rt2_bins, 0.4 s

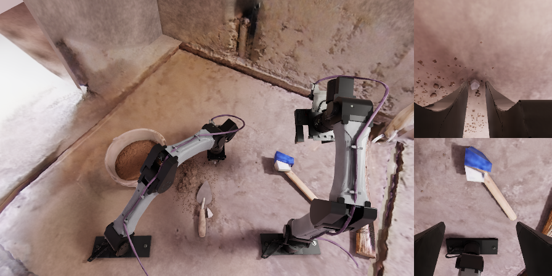R 272 -352 303, 44 0 -90, 0 -100 0, 87. L 355 -47 16, 30 -1 -95, 0 -100 1, 21. Camera -161 -7 965, 56 0 -83, -1 -100 -1

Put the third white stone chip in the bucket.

0 128 128 128 128 128 128 0 128 128 128 127 129 128 255
